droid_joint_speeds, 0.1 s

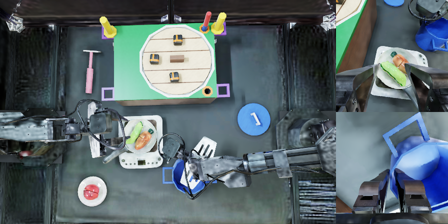R joints 11 14 14 -1 61 41, -75 -85 69, 2 0 -100, -87 49 -1, 6. L joints 5 -27 59 -2 8 -6, 25 139 142, 4 -76 -64, -98 -15 11, 42. Camera -1 0 851, 11 1 -99, 0 -100 -1

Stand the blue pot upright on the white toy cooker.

[-0.01, -0.16, -0.12, 0.05, 0.28, -0.09, 0.66, -0.08, 0.70, -0.69, -0.09, 1.01, -0.65, 0.31]
